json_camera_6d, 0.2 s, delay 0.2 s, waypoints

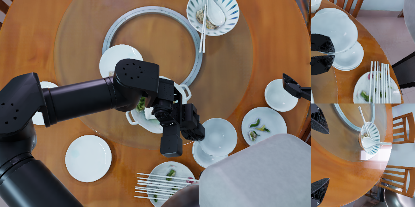R 431 -113 825, -32 -62 72, 92 -39 8, 92. L 135 109 835, 46 51 73, -88 18 44, 4. Camera 1002, 0 -20 -98
{"right": {"position": [0.431, -0.113, 0.825], "rotation": [-0.227, -0.684, -0.693, 0.919, -0.385, 0.080], "gripper": 0.092}, "left": {"position": [0.135, 0.109, 0.835], "rotation": [-0.090, 0.844, -0.528, -0.883, 0.178, 0.435], "gripper": 0.004}}

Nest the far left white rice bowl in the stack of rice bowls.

{"right": {"position": [0.431, -0.113, 0.825], "rotation": [-0.227, -0.684, -0.693, 0.919, -0.385, 0.080], "gripper": 0.092}, "left": {"position": [0.134, 0.142, 0.827], "rotation": [-0.233, 0.831, -0.506, -0.890, 0.027, 0.455], "gripper": 0.000}}
